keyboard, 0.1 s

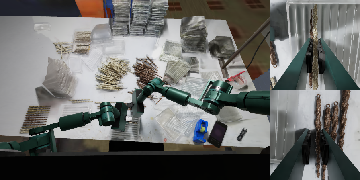R -26 852 288, -29 96 -1, -6 -1 100, 16. L -58 840 197, 28 96 -2, -10 1 -99, 9. Base. Camera 874, -1 89 46, 100 1 0

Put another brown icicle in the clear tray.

R> d1 r1 x16 L> s1 z15
